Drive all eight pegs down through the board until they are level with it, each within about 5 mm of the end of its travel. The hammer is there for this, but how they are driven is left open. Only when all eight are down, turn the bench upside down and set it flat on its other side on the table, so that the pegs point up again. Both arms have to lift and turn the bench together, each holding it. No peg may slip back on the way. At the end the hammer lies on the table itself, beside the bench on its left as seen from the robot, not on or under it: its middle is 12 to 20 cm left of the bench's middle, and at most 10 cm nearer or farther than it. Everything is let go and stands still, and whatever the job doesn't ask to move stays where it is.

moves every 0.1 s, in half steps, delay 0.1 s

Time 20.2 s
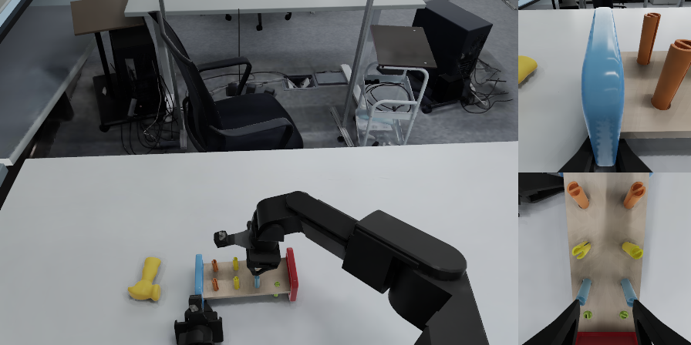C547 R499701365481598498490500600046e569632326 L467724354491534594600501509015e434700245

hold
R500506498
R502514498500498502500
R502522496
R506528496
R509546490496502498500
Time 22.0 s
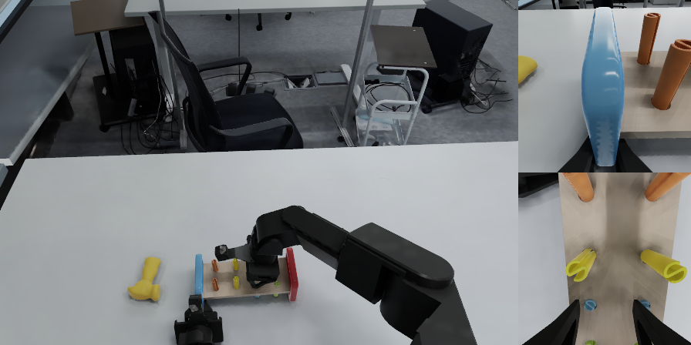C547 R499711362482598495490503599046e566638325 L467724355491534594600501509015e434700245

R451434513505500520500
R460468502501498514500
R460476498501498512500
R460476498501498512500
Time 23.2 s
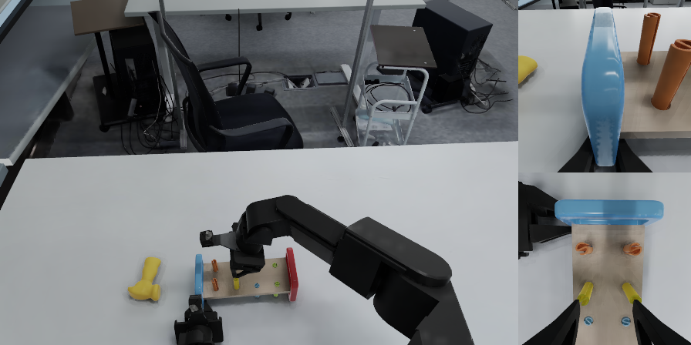C547 R488702363468595497490500599046e565637326 L467724355491534594600501509015e434700245

hold
R496500502
hold
hold
hold
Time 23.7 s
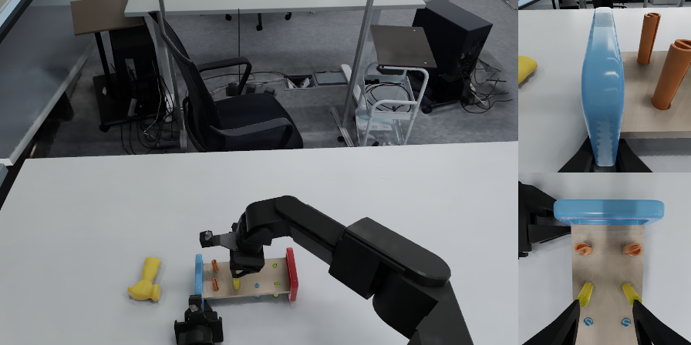C547 R488702363468595497490500599046e564637326 L467724355491534594600501509015e434700245

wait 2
R500504502
R498508502500502502500
R500518496
R502528492
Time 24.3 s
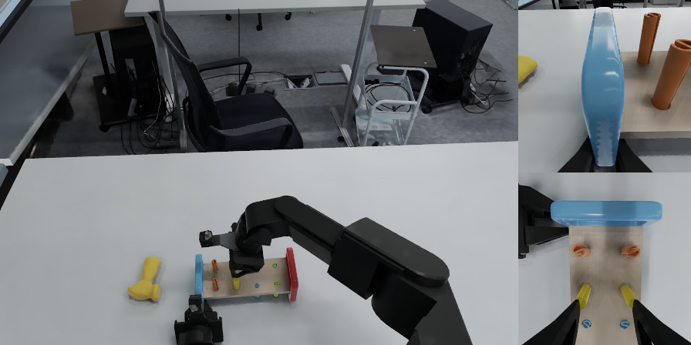C547 R487703364468595497490500599046e564638326 L467724355491534594600501509015e434700245

R507548486496500498500
R511572479492500496500
R513586477490502493500
R513588475490502493500
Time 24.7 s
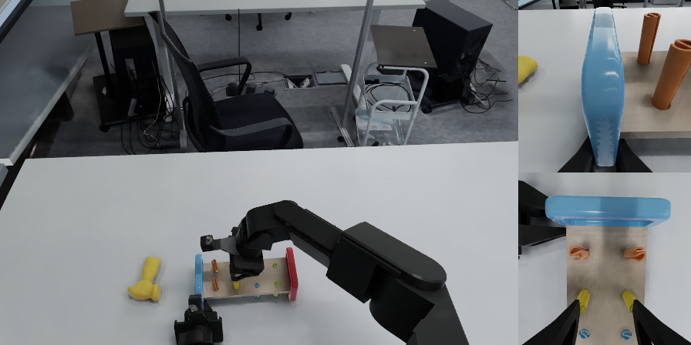C547 R487706364466594498489499599046e563639325 L467724355491534594600501509015e434700245

R513576475492502494500
R513568475492502492500
R514560473492500492500
R514558471492498492500
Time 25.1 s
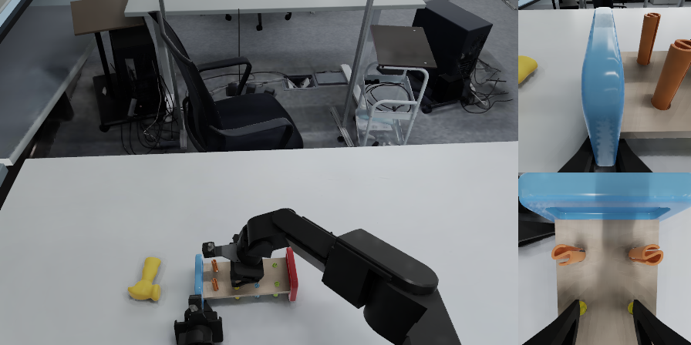C547 R487713364465594497490500600046e561642325 L467724355491534594600501509015e434700245

R509522482496500494500
R502486494500500494500
R490442495500500502500
R480402499502498508500
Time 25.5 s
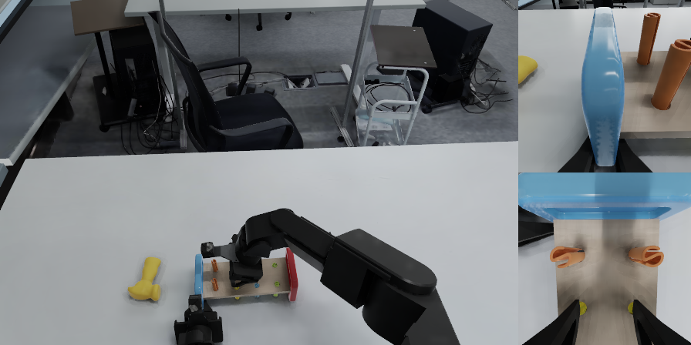C547 R487713363467594496491501600046e561642325 L467724355491534594600501509015e434700245

R466410506503498516500e516488501
R459434512505498520500e502498500
R462470500501500518500
R465490488499496512500
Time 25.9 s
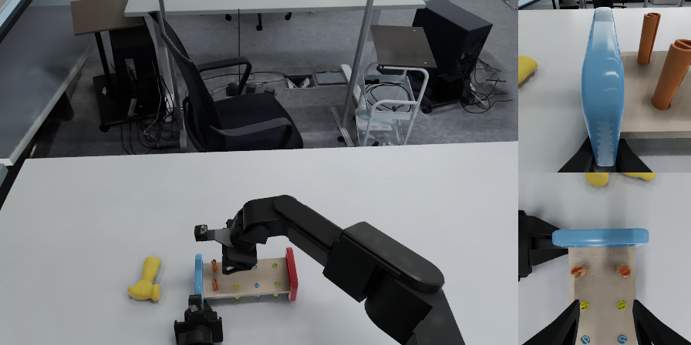C547 R481700364459591497492500600046e563641325 L467724355491534594600501509015e434700245

R471490488499496510500
R478490495500498508500
R488498497
R492510496
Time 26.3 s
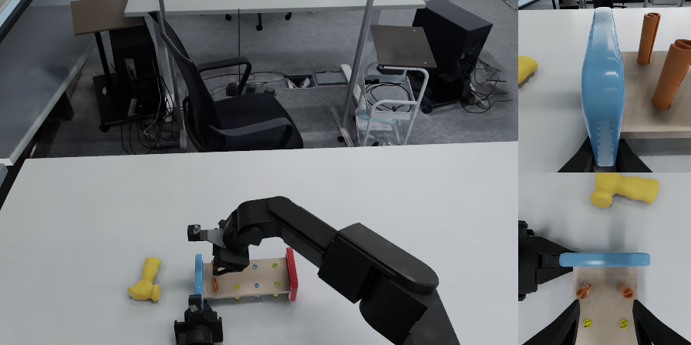C547 R476698363453588496491500600046e561642325 L467724355491534594600501509015e434700245

R492514494
R496516496498500502500
R498514498
R500512500
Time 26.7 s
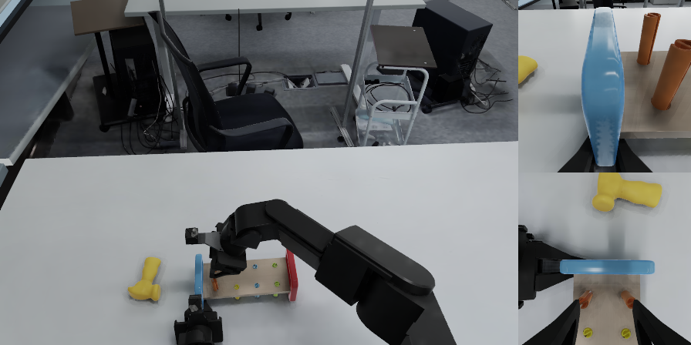C547 R475700362452588496490499599046e560643325 L467724355491534594600501509015e434700245

R500506498
hold
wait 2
R500506498
R498510498
